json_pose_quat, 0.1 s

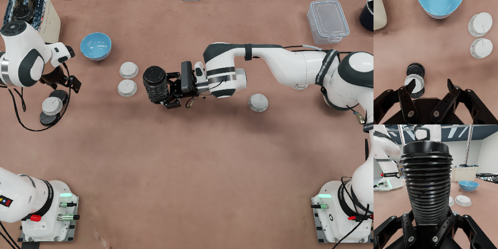R 409 151 80, -1 97 -26, 100 1 -1, 84. L 415 501 96, 0 0 -100, -18 -98 0, 89. Camera -97 15 1034, 36 1 -93, 0 -100 -1
{"right": {"position": [0.409, 0.151, 0.080], "rotation": [0.435, -0.559, -0.564, -0.425], "gripper": 0.084}, "left": {"position": [0.415, 0.501, 0.096], "rotation": [0.000, -0.996, 0.092, -0.002], "gripper": 0.089}}

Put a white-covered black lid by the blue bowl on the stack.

{"right": {"gripper": 0.073}, "left": {"position": [0.424, 0.536, 0.068], "rotation": [-0.002, -0.997, 0.083, 0.002]}}
